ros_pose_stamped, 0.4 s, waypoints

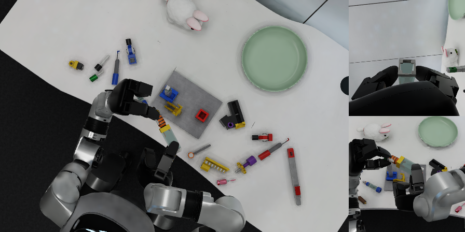R 251 -15 281, 99 12 -1, -2 9 -100, 23, tips -10 59 134, -11 91 131, -47 33 64. L 293 54 285, 17 -98 -9, 0 -9 100, 18, tips 4 69 123, 6 93 129, 44 39 55. Camera 242 -26 1392, 6 4 -100, 50 -87 0
right_pose: {position: {x: 0.2514, y: -0.0152, z: 0.2809}, orientation: {x: -0.510, y: 0.495, z: -0.440, w: 0.549}}
right_gripper: {position: 0.0232}
right_thumb: {thumb_x: -0.0100, thumb_y: 0.0589, thumb_z: 0.1337}
right_index: {index_x: -0.0106, index_y: 0.0908, index_z: 0.1314}
right_middle: {middle_x: -0.0467, middle_y: 0.0327, middle_z: 0.0642}
left_pose: {position: {x: 0.2933, y: 0.0536, z: 0.2845}, orientation: {x: 0.735, y: 0.057, z: 0.064, w: 0.672}}
left_gripper: {position: 0.0176}
left_thumb: {thumb_x: 0.0042, thumb_y: 0.0687, thumb_z: 0.1231}
left_index: {index_x: 0.0064, index_y: 0.0932, index_z: 0.1293}
left_middle: {middle_x: 0.0440, middle_y: 0.0386, middle_z: 0.0549}

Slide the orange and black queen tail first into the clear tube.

right_pose: {position: {x: 0.2511, y: -0.0150, z: 0.2807}, orientation: {x: -0.510, y: 0.495, z: -0.440, w: 0.549}}
right_gripper: {position: 0.0000}
right_thumb: {thumb_x: -0.0100, thumb_y: 0.0591, thumb_z: 0.1336}
right_index: {index_x: -0.0108, index_y: 0.0914, index_z: 0.1315}
left_pose: {position: {x: 0.2879, y: 0.0451, z: 0.2847}, orientation: {x: 0.736, y: 0.054, z: 0.064, w: 0.672}}
left_gripper: {position: 0.0000}
left_thumb: {thumb_x: 0.0042, thumb_y: 0.0691, thumb_z: 0.1229}
left_index: {index_x: 0.0066, index_y: 0.0940, index_z: 0.1296}
